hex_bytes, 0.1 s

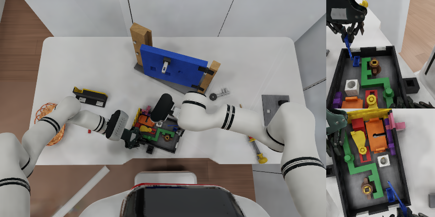R 85 800 137, 3 100 4, 47 -4 88, 7. L -78 845 82, 67 71 -22, -32 0 -95, 8. Camera 872, 1 97 25, 100 -1 0

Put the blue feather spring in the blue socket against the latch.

80E7E783F82A7ED7F4FFF800800800800800800FFF
